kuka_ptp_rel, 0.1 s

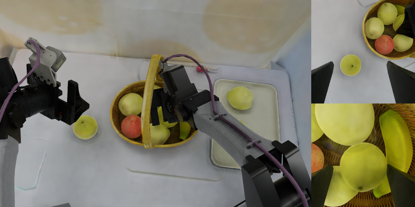R joints 27 95 60 -26 -3 15, 317 -47 60, 41 26 -87, 26 -95 -16, 86. L joints 13 68 67 -49 39 23, 294 198 233, 63 -50 -60, -49 -85 20, 87. Camera 3 4 864, 40 -2 -92, -1 -100 2

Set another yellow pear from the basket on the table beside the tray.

R: PTP_REL {A1 -0.03, A2 -0.01, A3 -0.18, A4 0.30, A5 -0.17, A6 -0.05}
R: GRIP(87.0)
L: PTP_REL {A1 -0.04, A2 0.05, A3 0.01, A4 0.02, A5 -0.04, A6 -0.04}
L: GRIP(86.8)
